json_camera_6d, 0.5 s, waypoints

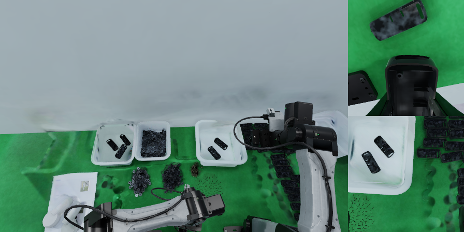R 340 91 664, -2 16 99, 100 -2 3, 98. L 40 400 667, -7 63 78, 98 21 -8, 33. Camera 884, -1 -63 -78
{"right": {"position": [0.340, 0.091, 0.664], "rotation": [-0.027, -0.987, 0.161, 0.999, -0.023, 0.025], "gripper": 0.098}, "left": {"position": [0.040, 0.400, 0.667], "rotation": [0.208, -0.752, 0.625, 0.976, 0.205, -0.078], "gripper": 0.033}}

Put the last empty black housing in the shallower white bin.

{"right": {"position": [0.340, 0.091, 0.664], "rotation": [-0.025, -0.987, 0.161, 0.999, -0.021, 0.025], "gripper": 0.098}, "left": {"position": [0.046, 0.383, 0.653], "rotation": [0.234, -0.769, 0.595, 0.972, 0.193, -0.134], "gripper": 0.000}}
